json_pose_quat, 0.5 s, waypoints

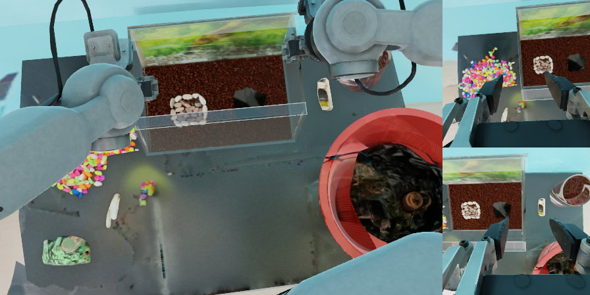R 443 -193 289, 23 -7 -97, -29 -96 0, 54. L 502 106 280, 34 -10 -94, -28 -96 0, 54. Camera 109 97 1338, 22 -9 -97, -37 -93 0
{"right": {"position": [0.443, -0.193, 0.289], "rotation": [0.016, 0.982, -0.144, 0.120], "gripper": 0.054}, "left": {"position": [0.502, 0.106, 0.280], "rotation": [0.026, 0.974, -0.141, 0.176], "gripper": 0.054}}

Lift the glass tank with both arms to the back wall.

{"right": {"position": [0.436, -0.191, 0.284], "rotation": [0.016, 0.984, -0.139, 0.111], "gripper": 0.055}, "left": {"position": [0.502, 0.107, 0.279], "rotation": [0.026, 0.974, -0.141, 0.175], "gripper": 0.055}}
